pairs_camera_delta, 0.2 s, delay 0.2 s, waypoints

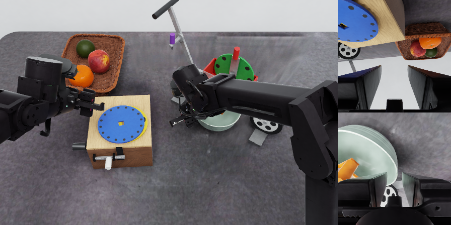R 83 4 879, 2 15 99, -91 42 -4, 25. L -208 -39 753, 21 -16 97, -96 -23 17, 41. Camera 753, 1 -63 -78

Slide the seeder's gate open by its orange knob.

R: position x=+12 y=+2 z=-34 rotation rx=+3.0 ry=-1.5 rz=+3.3 grip=+1 | L: position x=+10 y=+1 z=+2 rotation rx=+0.1 ry=+0.1 rz=-0.1 grip=-1
